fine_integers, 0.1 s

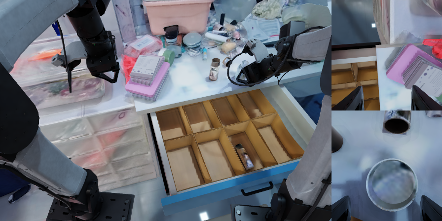R 472 -210 40, 48 40 -78, 64 -77 0, 69. L 302 205 193, 15 -1 -99, 94 32 14, 48. Camera -89 2 567, 59 9 -80, 10 -99 -5
47232,-21004,3996,-26062,-9359,-9079,6917,30153,20466,19343,17548,24451,1263,4832

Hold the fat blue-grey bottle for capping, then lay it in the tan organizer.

48726,-20367,6764,-23490,-9144,-12764,6966,30164,20441,19366,17559,24445,1266,4848
